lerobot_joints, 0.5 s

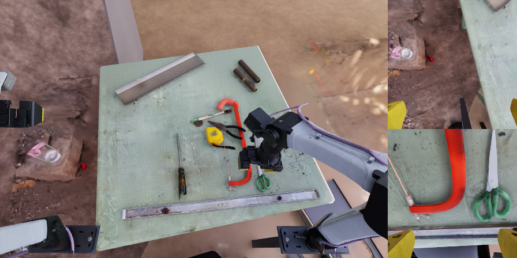R joints 34 94 66 -64 -9 36, 213 -225 85, -12 10 -99, -5 -99 -10, 73. L joints 12 77 98 -83 5 11, 278 441 313, 48 1 -88, -1 -100 -1, 94. Camera -26 -18 782, 49 0 -87, 0 -100 0
{"right_j1.pos": 34.3, "right_j2.pos": 94.5, "right_j3.pos": 66.4, "right_j4.pos": -64.3, "right_j5.pos": -8.7, "right_j6.pos": 36.5, "right_grip.pos": 77, "left_j1.pos": 11.6, "left_j2.pos": 77.5, "left_j3.pos": 98.4, "left_j4.pos": -82.8, "left_j5.pos": 5.0, "left_j6.pos": 10.9, "left_grip.pos": 100}

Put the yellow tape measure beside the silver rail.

{"right_j1.pos": 42.4, "right_j2.pos": 98.0, "right_j3.pos": 72.3, "right_j4.pos": -52.0, "right_j5.pos": 3.6, "right_j6.pos": 39.2, "right_grip.pos": 83, "left_j1.pos": 11.6, "left_j2.pos": 77.5, "left_j3.pos": 98.4, "left_j4.pos": -82.8, "left_j5.pos": 5.0, "left_j6.pos": 10.9, "left_grip.pos": 100}
